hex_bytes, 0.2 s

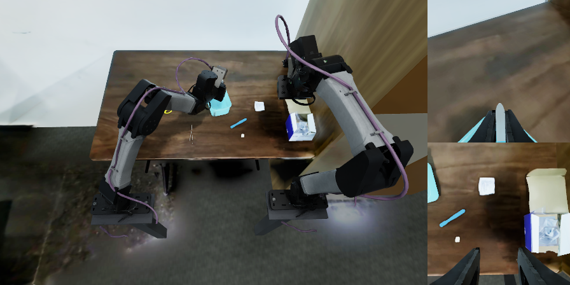R 247 613 509, 0 88 47, 100 0 0, 30. L 39 781 695, 44 43 79, 87 0 -49, 7. Camera 867, 1 89 46, 100 -1 0

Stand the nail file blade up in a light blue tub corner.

800800800800800800A608057FD7FF800800800FAF
